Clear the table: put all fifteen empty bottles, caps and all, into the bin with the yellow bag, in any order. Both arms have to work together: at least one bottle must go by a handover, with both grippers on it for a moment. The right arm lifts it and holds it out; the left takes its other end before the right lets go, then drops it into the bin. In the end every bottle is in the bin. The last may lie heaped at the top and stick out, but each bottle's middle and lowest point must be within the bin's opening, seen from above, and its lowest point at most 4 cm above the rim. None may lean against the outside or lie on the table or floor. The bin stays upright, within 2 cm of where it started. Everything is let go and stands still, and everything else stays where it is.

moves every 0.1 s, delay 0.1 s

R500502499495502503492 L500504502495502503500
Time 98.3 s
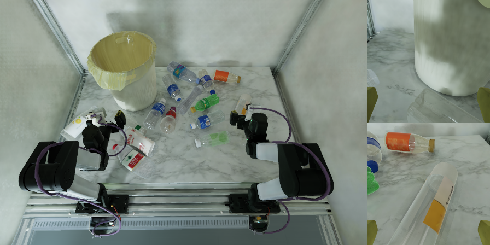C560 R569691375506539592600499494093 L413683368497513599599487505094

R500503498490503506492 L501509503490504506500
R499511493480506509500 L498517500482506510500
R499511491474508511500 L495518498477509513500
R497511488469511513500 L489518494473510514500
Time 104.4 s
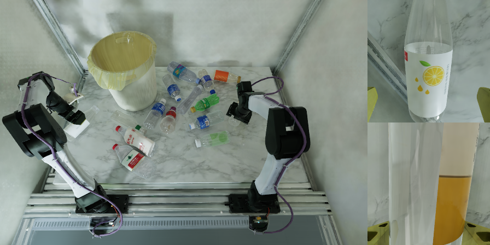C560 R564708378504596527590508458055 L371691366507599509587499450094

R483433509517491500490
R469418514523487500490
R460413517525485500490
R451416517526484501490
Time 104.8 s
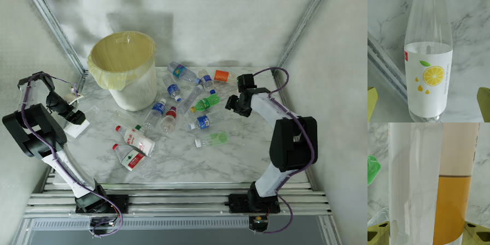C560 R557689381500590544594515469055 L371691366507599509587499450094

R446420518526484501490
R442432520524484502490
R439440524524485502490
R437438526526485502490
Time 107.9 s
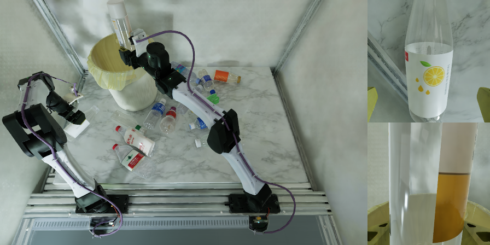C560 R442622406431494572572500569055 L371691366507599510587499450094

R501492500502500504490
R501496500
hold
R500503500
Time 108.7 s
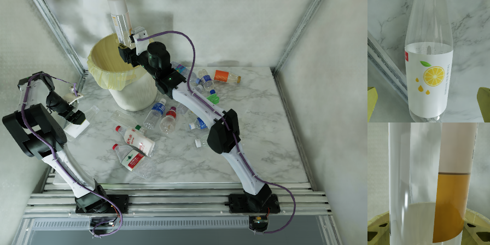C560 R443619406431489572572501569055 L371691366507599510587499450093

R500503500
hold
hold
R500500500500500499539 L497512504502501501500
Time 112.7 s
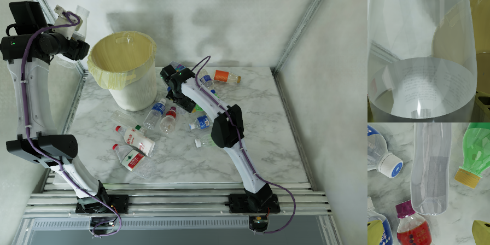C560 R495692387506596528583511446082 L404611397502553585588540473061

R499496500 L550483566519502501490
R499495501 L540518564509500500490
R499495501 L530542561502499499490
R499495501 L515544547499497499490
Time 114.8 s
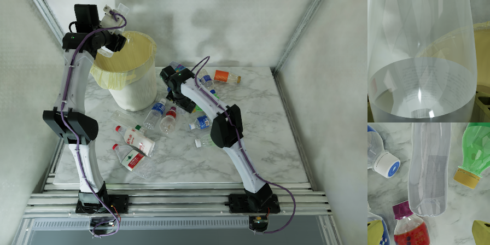C560 R495693387506596528584510446082 L426624424509548587585543468061

L499504499
L499505499
L499505499
L499504499
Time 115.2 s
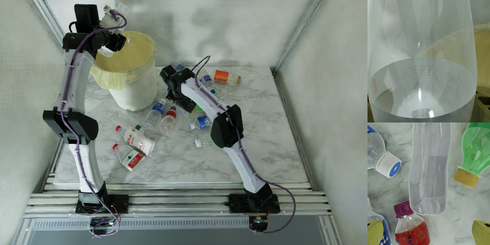C560 R495692387506596528584510446082 L426625424509548587585543468061

R500502500 L499501499
hold
hold
hold
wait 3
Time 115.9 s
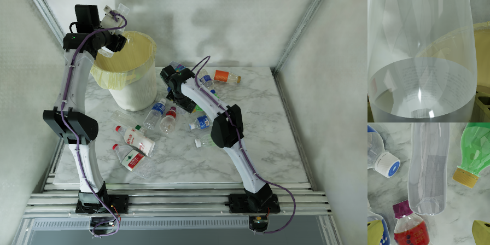C560 R495692387506596528584510446082 L426625424509548587585542468061

hold
R501503500
R501505499
R501505499
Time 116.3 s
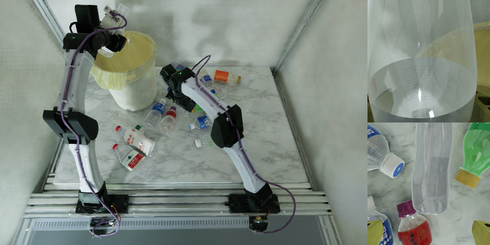C560 R495691387505596529584512446082 L426625424509548587585542468061

R501505499
R494514507502503504500 L500501499499500500532
R487524516504507510500 L500500499499500500532
R488535519504507510500 L499490483498496494528
R490537520504507511500 L498479468496492487500
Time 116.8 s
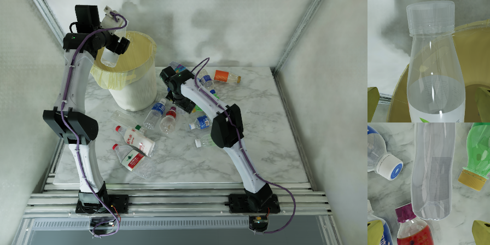C560 R494695388505595530582513445082 L426626424509549586585542467090

R494535515503505508500 L497480449491487479500
R498536508500503506500 L496481434487484474500
R499531502499501504500 L496489420484480471500
R499529498497501503500 L496500414481478470500
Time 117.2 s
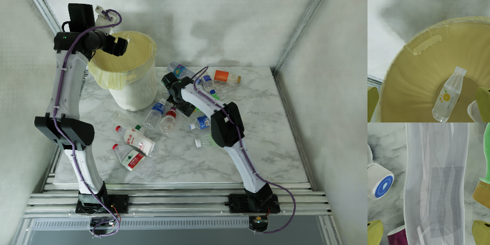C560 R494706391504595531580516442082 L426622411509555583594524474091

R500523497497501503500 L497516413479477470467
R500519497497501503500 L496524417479477472467
R500517497496501502489 L495534424479476474481
R500512498497501503489 L495539430479475475500
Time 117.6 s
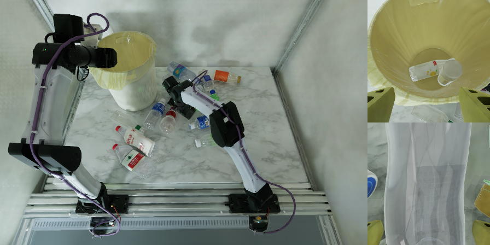C560 R495710390505595531580515441080 L424624385508568573600495494060

R499510498497501503483 L495548437479474477500
R499510498497501503489 L495555442480474478500
R498505498498500502460 L495560450481473480500
R498500499499499502460 L494562456482473481500
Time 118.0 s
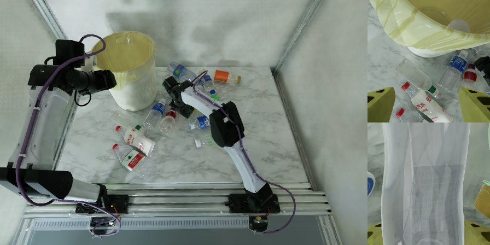C560 R495710390505595530580515441056 L423640365507580559595476521059

R498500499498499502460 L494562463483472482500
R498499499499500502460 L494563467484472482500
R492479506505495504460 L495566469484472483500
R488458511511490505490 L497568469483472484500
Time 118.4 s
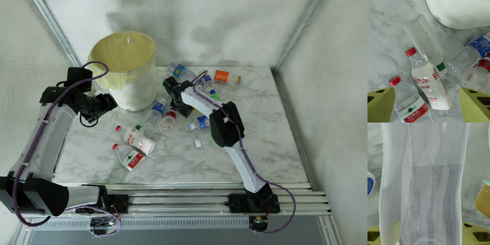C560 R495710390505595530580515442050 L421662352506591542581471551059

R484438512517483504490 L497566471483474487500
R482419512522479504490 L498564472483476489500
R481403509526476504490 L498552476486481491500
R478398505528474503490 L498545477487484493500
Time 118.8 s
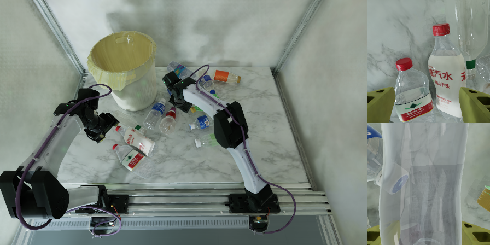C560 R493698393499592540586521454050 L420683341507597525563476574059

R477399502529474502490 L499533482490490495500
R477400501530474502490 L500525484491494497500
R476397501532475503490 L500513489494498498500
R476391501534475505490 L500505491495500499500
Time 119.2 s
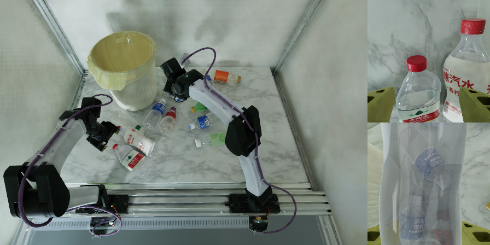C560 R487669392484579560593531484050 L419692337508598518556481581059

R474389500536476506490 L500504491495500499500
R471386499537475506490 L500504491495500499500
R461401505537475505490 L500504491495500499500
R452415510536474504490 L500504492495500499500
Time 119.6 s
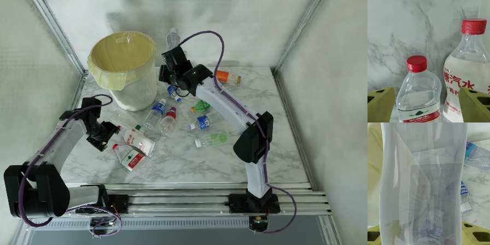C560 R481644393469560574594532513050 L419692337508598518556481581059

R445414510540473506490 L500504492495500499500
R440412510543473507490 L500504493496500499500
R434423513545473507490 L500503493497500499500
R430434514547474507490 L501502494497500499500
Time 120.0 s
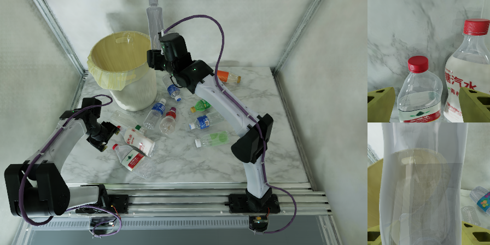C560 R470622396452533581588524541050 L419692337508598517555482581059

R433461514542477505490 L501501495
R437481513538479504490 L501501496
R447500510529483503490 L501501498
R456508508523486503490
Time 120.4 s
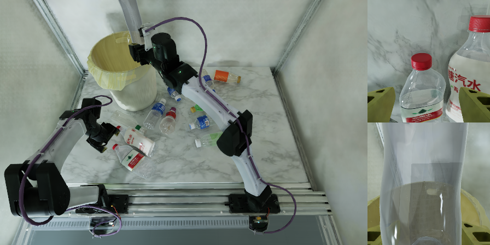C560 R452619404438509578579508561050 L419693336509599515555483582059

R468504503516489503490
R476498500512491504490
R487482494509493506490
R494473490507494507490
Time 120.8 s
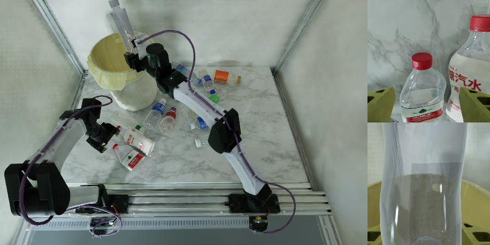C560 R445631408435508576576500565050 L419693335509599514555483582059

R494472489506494507490
R494472489506494507490
R494472489507494507490
R494472489507494507490
R494472489507494507490
R495474490506495507490
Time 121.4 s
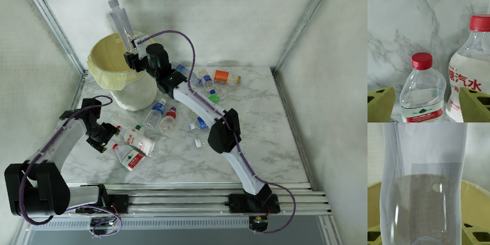C560 R445630408434507575575500566050 L419693335509599514555483582059

R496476491505496506490
R499481493504497504490
R501485496503499503490
R503488497
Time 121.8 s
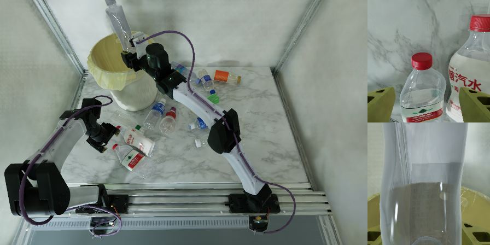C560 R443626406431501572572501569050 L419693335509599514555483582059

R503493499
R502499500
R501505502
R500508502
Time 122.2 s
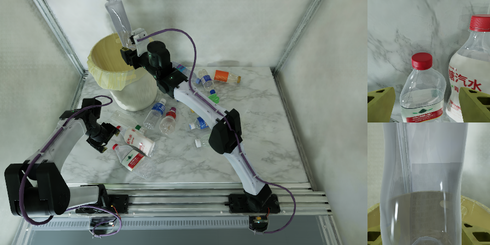C560 R444622405431497572572501569050 L419693335509599514555483582059

R500508502
R500505502
R500503502
R500503502
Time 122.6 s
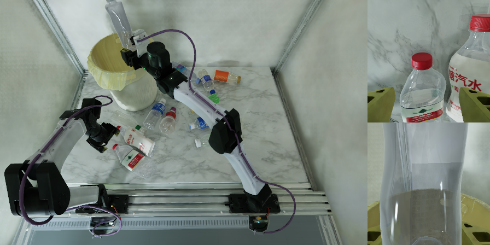C560 R443623405431498572572501569050 L419693335509599514555483582059

R500502502
R500502501
R500502501
R500502501
R500502501
R500502501
R500502501
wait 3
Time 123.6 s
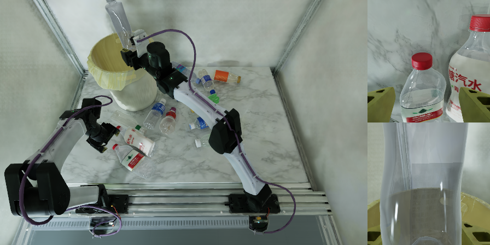C560 R443624405431499572572501569050 L419693335509599514555483582059

hold
R500500501500500500540 L501511506503501500500
R500501501500500500540 L501521511506502500500
R511490494497500498537 L502532511506502500500
R523481487494500496506 L503534512507502500500
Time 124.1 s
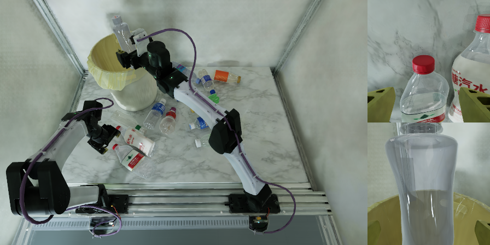C560 R444623405431498572572501569089 L419697335509599514555483582059

R540483480487501490500 L503531511506502500500
R553483474483501487500 L502528509505501500500
R571490480482504486500 L502523506503501500500
R580506489481506484500 L503519502502501500500
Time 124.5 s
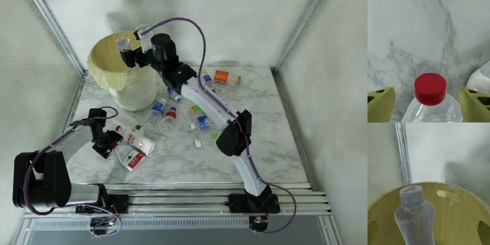C560 R453616400432511573573502568092 L419708334509599514556483581059

R577534504480507484493 L503513500501501500500
R568553515480507484493 L503509499500501500500
R557585525477506483500 L502504500500501500480
R550605530475505482500 L502502501500500500480
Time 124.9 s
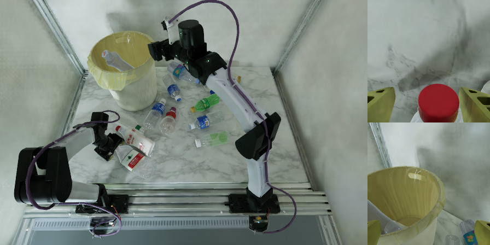C560 R478617403443528577581503559086 L419712334509599513556484581055

R549604528476505483500 L501498502501500500460
R550596526478505484500 L501495504501500500460
R550594525479504486500 L501494504501500500472
R551595524479504486500 L500493505502500500472
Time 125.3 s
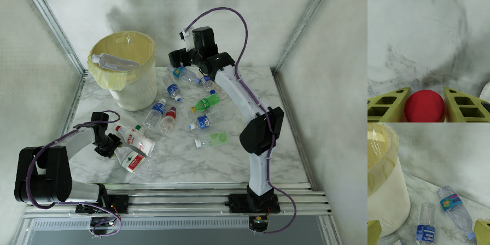C560 R496638412456549575587502549086 L419712333509599513556484581028

R551593523480504488500 L500480505503503500472
R549589523481504489500 L499467505504506500490
R547588520482503490500 L499445507509507501490
R546588519482503490500 L499429508513508501490
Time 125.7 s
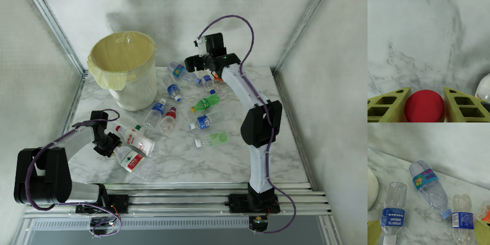C560 R513657422468563571591501541086 L419709334509599514559484579028

R542586516483502491500 L500414515518506501490
R538583514484502493500 L499406520522504501490
R529572510486501495500 L499407529523501500490
R521563506488500496500 L499410534524498499490
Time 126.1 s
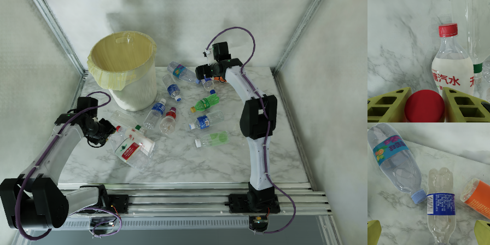C560 R527680428478574563594499534086 L419683342508594534563469571028

R512548502490499497500 L499409540526497499490
R508539499492498498500 L500405544529496498490
R504523496494498499500 L501402547530495497490
R503512494496498500500 L501402548531494496490
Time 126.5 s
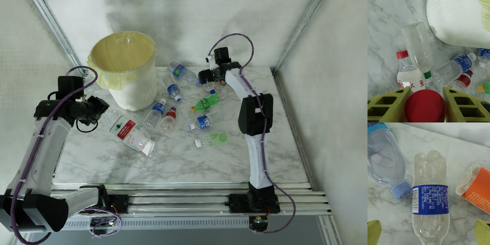C560 R531690430481578559595499532086 L418655354508581558563451560028

R503511494496498500500 L501402549531494496490
R502512494496498500500 L502398550533495496490
R503512494496498500500 L502393550535497498490
R503512494496498500500 L501391549537497499490
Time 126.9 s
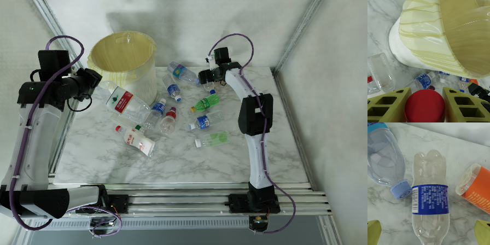C560 R531690430481578559595499532086 L419629368508563577560436547028

R503512494496498500500 L500390549538498503490
R503512494496498500500 L499389549540498506490
R502512494496498499500 L497387551543498513490
R502511494496498499500 L496386552545498519490
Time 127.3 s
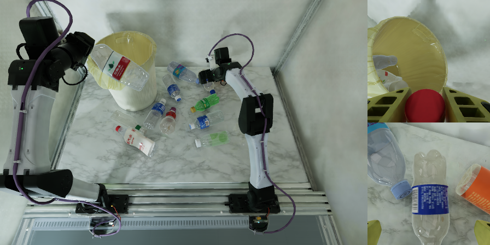C560 R531690430480578559594499533086 L419602383507538592562426526028

R501511494497499499500 L498395554546498530490
R500510495497499500500 L500405555547498538490
R500507497 L505445554538497543490
L508475554531496546490
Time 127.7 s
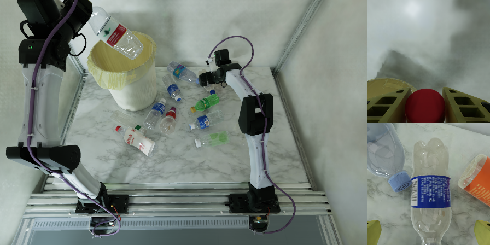C560 R532693428480581556594500534086 L419582403503507600581441501028

R500498502 L510494544524496543490
R500498502 L511502538520496538490
R500498502 L508500528516497529490
R500498502 L507496520514497522490
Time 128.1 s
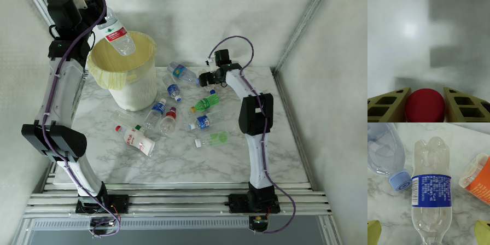C560 R532693428479581555594500534086 L422590420505497600597478495028

R500498502 L505492512512498513490
R500498502 L505492508510499507490
R500498502 L503482500509499501490
R500498502 L501473492509499498490
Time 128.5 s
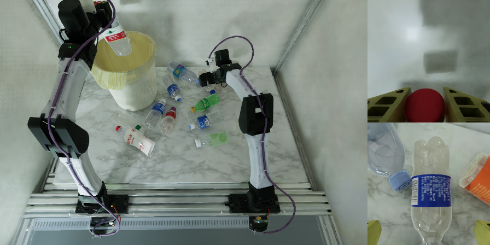C560 R532693428479581555594500534086 L423595424506495600600492494028

R500498502 L501472491509499497490
R500498502 L501472492509499497490
R499499501 L501472492509499497490
L501472492509499497490
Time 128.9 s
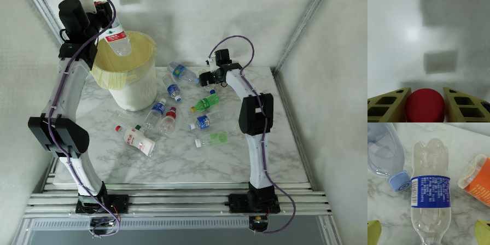C560 R532693429479580556594500534086 L423595424506495600600493494028

L501473492509499497490
L501473492509499497490
L501473492509499498490
L500475492508499498490
L499478492506500498490
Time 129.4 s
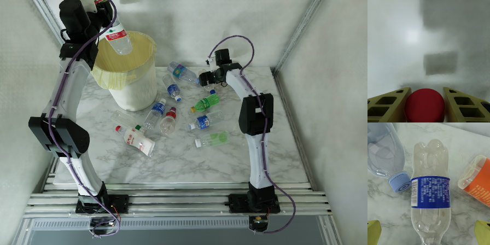C560 R532692429479580556594500534086 L424593424505492600600492494028

L498483493505500499490
L499489495
L499494496
L499496496
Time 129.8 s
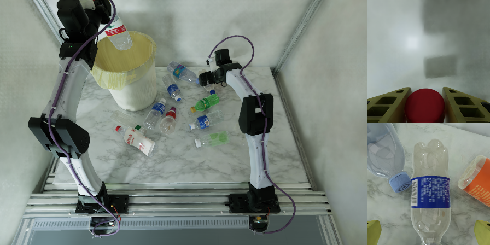C560 R532693429479580556594500534086 L424589423505487599599491494028

L499497497
L499498497
hold
L499503500
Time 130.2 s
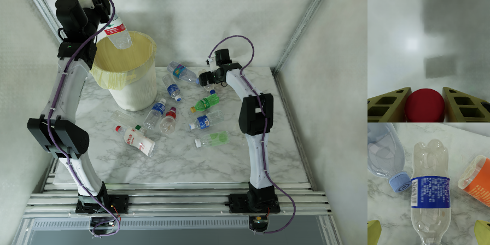C560 R532693429479580556594500534086 L424587422505486599599491494028

L499505502
L500505502
L500505502
L500505502
L500505502
L501505502
L501505502
L500505502
R499512506501500500500 L500505502498500500540
R499525511503501500500 L500505502498500500540
